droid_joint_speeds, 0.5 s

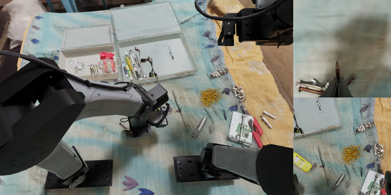R joints -13 76 97 -84 -5 -10, 271 -255 346, 47 -1 -88, -2 -100 0, 98. L joints -53 97 44 -38 0 25, 150 11 22, 0 0 -100, -98 -21 0, 3. Camera -41 3 629, 48 -4 -88, -5 -100 2

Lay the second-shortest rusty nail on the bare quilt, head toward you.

[0.00, 0.00, 0.00, 0.00, 0.00, 0.00, 0.00, 0.86, -0.19, -0.02, -0.14, 0.00, -0.73, 1.00]
